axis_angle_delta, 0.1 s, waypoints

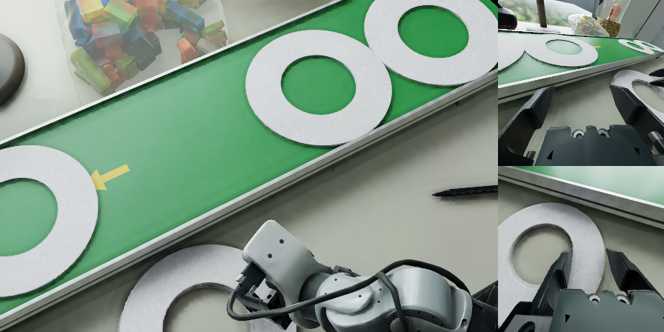R 264 -93 21, 69 29 -67, 39 -92 0, 48. L 305 164 51, 80 -53 -28, -50 -85 19, 83. Camera 64 26 673, 44 -25 -86, -49 -87 0

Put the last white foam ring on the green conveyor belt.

right position: -0.2 0.0 1.9; rotation: 0.27 -0.70 -0.66 0.6; gripper: 4.2
left position: 0.0 0.0 0.0; gripper: 8.3
